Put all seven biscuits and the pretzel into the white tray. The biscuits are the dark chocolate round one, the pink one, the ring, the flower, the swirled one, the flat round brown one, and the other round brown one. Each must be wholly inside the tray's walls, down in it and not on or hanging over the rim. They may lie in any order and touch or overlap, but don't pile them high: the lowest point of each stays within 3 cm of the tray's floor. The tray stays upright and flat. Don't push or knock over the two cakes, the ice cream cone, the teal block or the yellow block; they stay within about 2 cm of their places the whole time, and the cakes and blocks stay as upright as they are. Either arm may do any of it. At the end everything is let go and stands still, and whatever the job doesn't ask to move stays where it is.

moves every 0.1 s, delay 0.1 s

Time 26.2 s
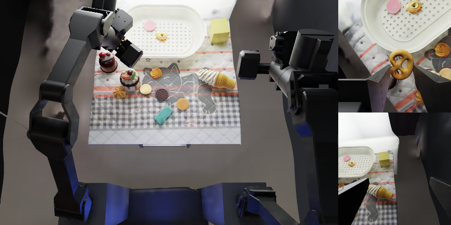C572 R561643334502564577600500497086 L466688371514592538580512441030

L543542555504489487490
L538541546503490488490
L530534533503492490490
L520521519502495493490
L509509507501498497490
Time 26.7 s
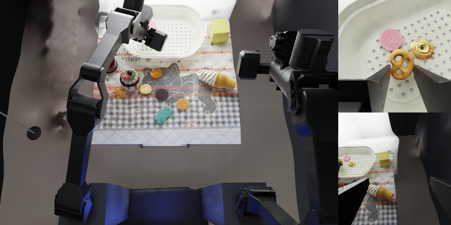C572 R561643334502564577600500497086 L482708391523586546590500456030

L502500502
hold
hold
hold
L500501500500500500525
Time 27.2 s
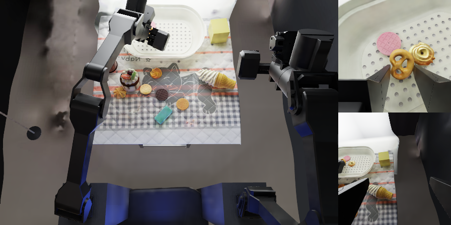C572 R561643334502564577600500497086 L483708391523586546590499456030

L500502501500500500525
L500503500499500500517
hold
hold
hold
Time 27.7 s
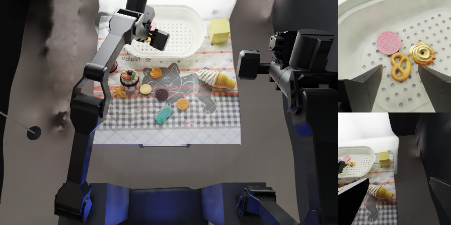C572 R561643334502564577600500497086 L483708391523586545590499456054

hold
L504493491499500501500
L512476469495502503500
L518457444491503505500
L517448427489504507500
L509453427490503508500
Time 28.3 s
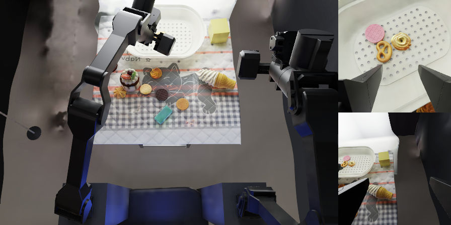C572 R561643334502564577600500497086 L489691369518592534587500452054

L503468448493502505500
L499488478497500502500
L499498495
hold
hold
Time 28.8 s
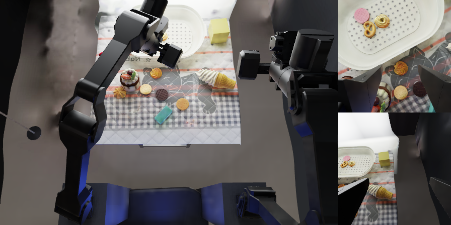C572 R561643334502564577600500497086 L490685360516594530587501451054

hold
L501524498494501503500
L502567492483501508500
L500578488480501509500
L499546491488500506500
L501510499
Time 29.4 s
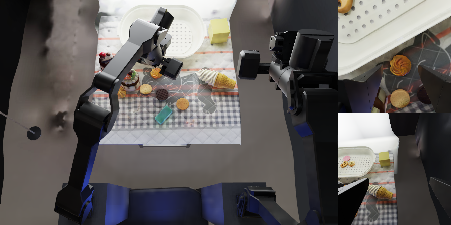C572 R561643334502564577600500497086 L490708356506599510587499450054

L501496502
hold
hold
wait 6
L499505500
L500509500
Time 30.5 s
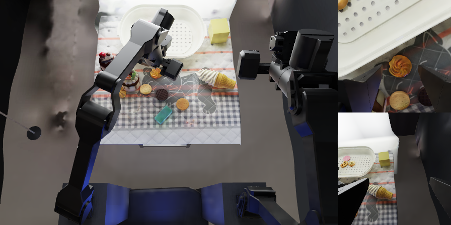C572 R561643334502564577600500497086 L490708356507599510587499450054

L500510500
L500508500
L501509499
L501506500
L500505500
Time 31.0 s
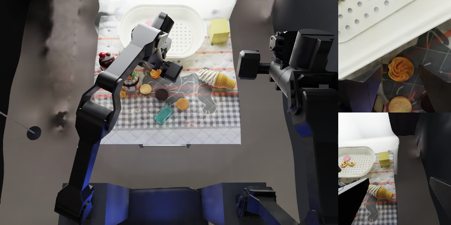C572 R561643334502564577600500497086 L490712356507599510587499450054

L500504500
L500503500500500500475
L500502499500500500475
L501500499500500500489
L500500500500500500494
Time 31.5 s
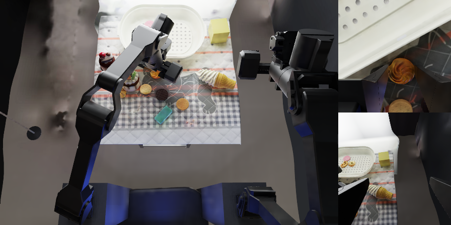C572 R561643334502564577600500497086 L490712356507599511587499450036

L500500500500500500494
L500500500500500500494
L500495500500500500504
L500488500
L499485500
L499486500
L500492500
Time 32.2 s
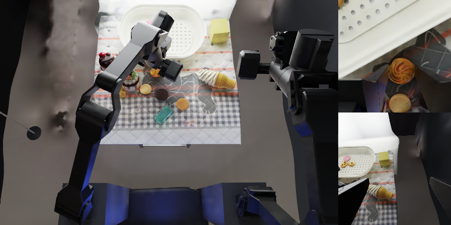C572 R561643334502564577600500497086 L490708356507599511587499450036

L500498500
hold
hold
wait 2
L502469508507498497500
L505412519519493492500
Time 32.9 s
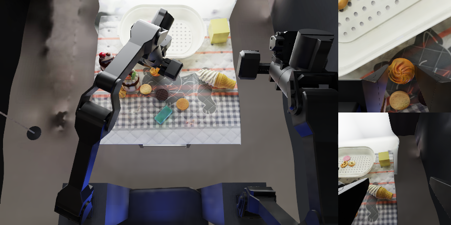C572 R561643334502564577600500497086 L490700358509598516588500452033

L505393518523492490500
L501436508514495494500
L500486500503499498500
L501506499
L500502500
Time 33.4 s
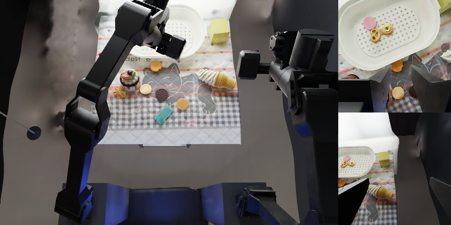C572 R561643334502564577600500497086 L491678362514593534591502458028

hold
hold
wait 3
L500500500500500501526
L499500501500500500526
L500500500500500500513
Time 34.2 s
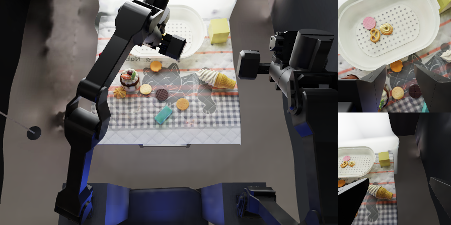C572 R561643334502564577600500497086 L491678362514593534590502457056

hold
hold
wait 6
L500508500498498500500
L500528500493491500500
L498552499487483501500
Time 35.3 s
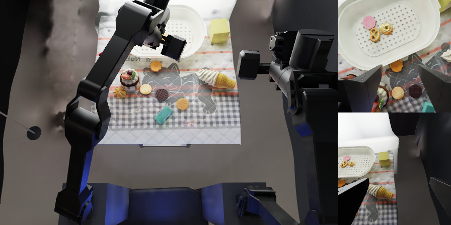C572 R561643334502564577600500497086 L491684362511595529593500464054

L496565496485479502500
L495559494486479502500
L497540494491486502500
L498517498496494501500
L499504499
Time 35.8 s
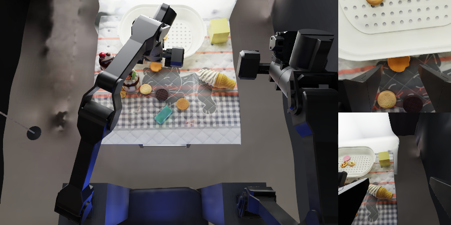C572 R561643334502564577600500497086 L489704359502599515599500488054

hold
hold
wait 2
L499505501
L499510502
L500512503
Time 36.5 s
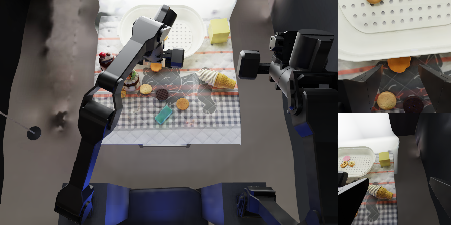C572 R561643334502564577600500497086 L489706360502599516599500488054

L500511502
L500510501
L500509501
L500506501
L501504500
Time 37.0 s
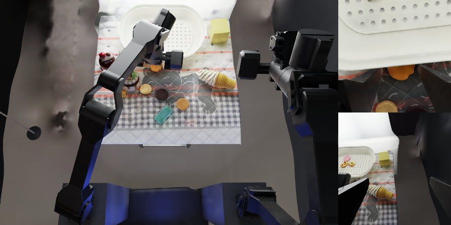C572 R561643334502564577600500497086 L489710361502599515599500488054

L500503500
L501503499500500500475
L500502500500500500475
L501500500500500500488
L500500499500500500493
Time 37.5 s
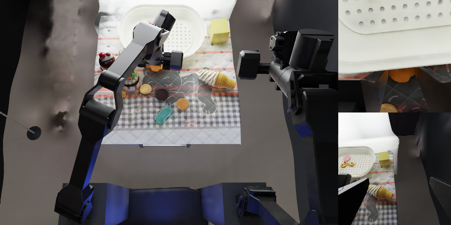C572 R561643334502564577600500497086 L489711361502599516599500488037

L500500499500500500493
L499501500500500500493
L501495498
L501489495
L502485494
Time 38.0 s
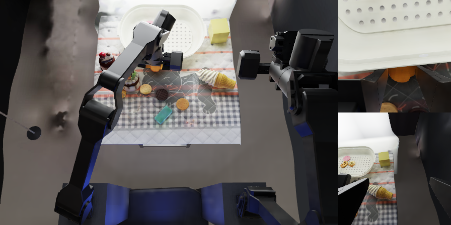C572 R561643334502564577600500497086 L489710360502599515599500488037

L501485495
L501489496
L501495498
hold
hold
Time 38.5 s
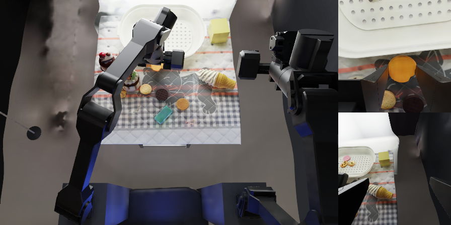C572 R561643334502564577600500497086 L490705358502599516599500488037

hold
L493468505505500498490
L476410510514500494490
L468393507516500492490
L480436502510500495504
L495487499
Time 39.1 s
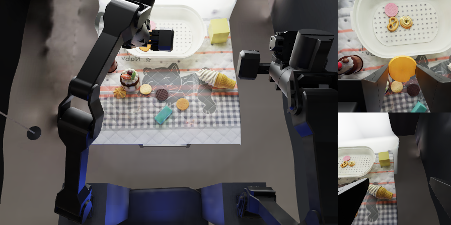C572 R561643334502564577600500497086 L481674361510594532599494487036

L502506499
hold
hold
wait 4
L504507505501499501500
L512523520504497502500
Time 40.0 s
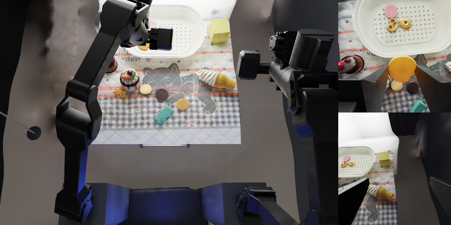C572 R561643334502564577600500497086 L482677363509594532599495488036

L520544536507494502500
L526560542509492502500
L528564539510491502500
L525557530508493501500
L515537519506495500500
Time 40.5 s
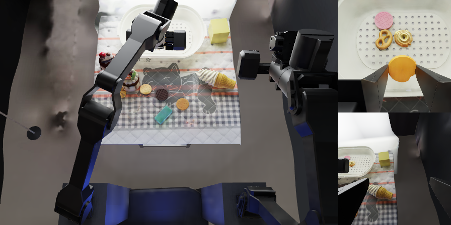C572 R561643334502564577600500497086 L494704379501589545600500499036

L505515508503498500500
L500502503
hold
hold
hold
L500502500500500500520
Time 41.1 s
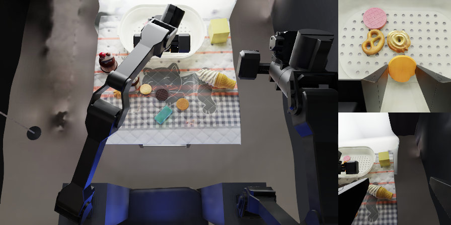C572 R561643334502564577600500497086 L495708381500588547600500500036

L500502500500500500520
L499502501500499500512
hold
hold
hold
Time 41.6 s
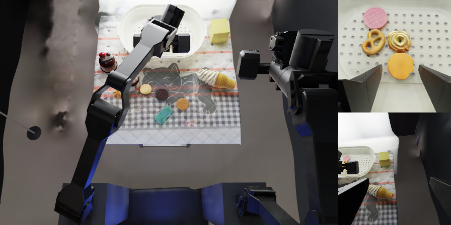C572 R561643334502564577600500497086 L495708381500588548600500501055

hold
hold
L498497498499502500500
L488490493498504502500
L476478486497508503500
L466468477495512504500
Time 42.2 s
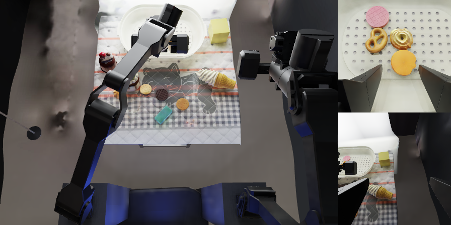C572 R561643334502564577600500497086 L490704378500589545600502496055

L458463468494515504500
L453461459494516504500
L453463450494518504500
L455468444495519503500
L459475442496518502500
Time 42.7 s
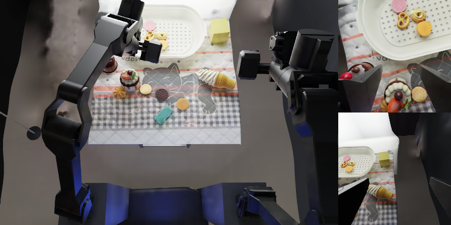C572 R561643334502564577600500497086 L466683354509594533593504464055

L465481444496516501500
L474487450497514500500
L482492460498511500500
L489496475499506500500
L496499489
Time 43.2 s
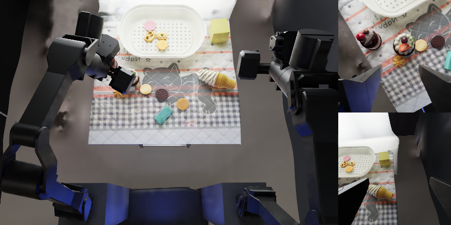C572 R561643334502564577600500497086 L457677335515595528585502448055

L499500498
hold
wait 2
L503518505498500501500
L506559513492498503500
L507593512486497505500
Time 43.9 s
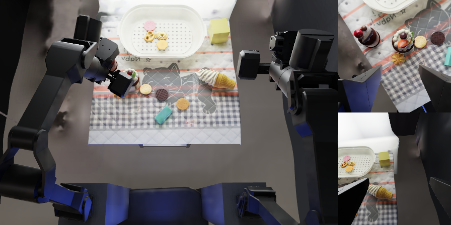C572 R561643334502564577600500497086 L458692337513597521586500449055

L504582505488497505500
L501539500494499503500
L500507500
hold
hold
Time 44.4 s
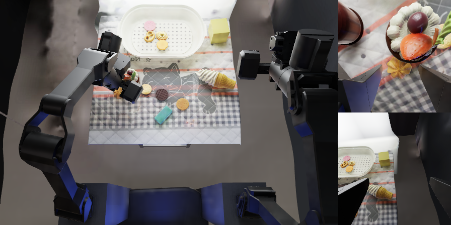C572 R561643334502564577600500497086 L459707338509599513587499450055

hold
L498503498
L498505497
L498508498
L499509500
L500509500
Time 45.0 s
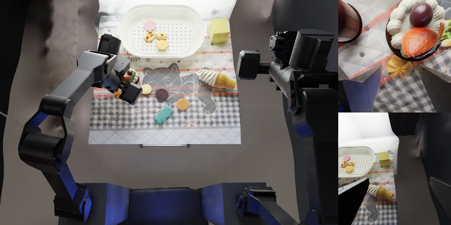C572 R561643334502564577600500497086 L458710337509599513587499450055

L499509500
L500506500
L500504500
L500503500
L500502500500500500475
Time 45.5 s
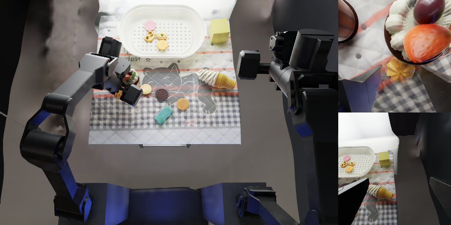C572 R561643334502564577600500497086 L458712337509599513587499450049

L500502500500500500475
L500500501500500500489
L500501499500500500494
L500500500500500500494
L500501499500500500494
